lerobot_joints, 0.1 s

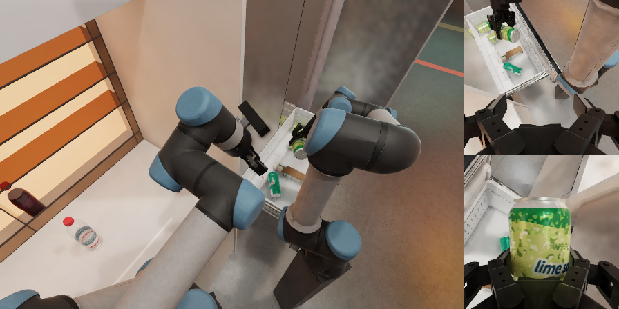R joints -227 -82 112 -91 -68 156, 422 -369 411, -2 59 -81, 49 71 50, 62. L joints -243 -120 105 -102 -102 21, 240 -36 737, 3 -50 -86, -100 -5 0, 85. Camera -126 198 1313, 55 -25 -79, -41 -91 0
{"right_j1.pos": -227.1, "right_j2.pos": -82.3, "right_j3.pos": 112.1, "right_j4.pos": -91.0, "right_j5.pos": -67.5, "right_j6.pos": 156.2, "right_grip.pos": 73, "left_j1.pos": -242.5, "left_j2.pos": -120.3, "left_j3.pos": 104.8, "left_j4.pos": -102.4, "left_j5.pos": -101.9, "left_j6.pos": 21.1, "left_grip.pos": 100}

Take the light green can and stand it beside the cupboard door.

{"right_j1.pos": -227.6, "right_j2.pos": -91.4, "right_j3.pos": 115.5, "right_j4.pos": -78.0, "right_j5.pos": -63.9, "right_j6.pos": 168.1, "right_grip.pos": 26, "left_j1.pos": -242.5, "left_j2.pos": -120.3, "left_j3.pos": 104.8, "left_j4.pos": -102.4, "left_j5.pos": -101.9, "left_j6.pos": 21.1, "left_grip.pos": 100}
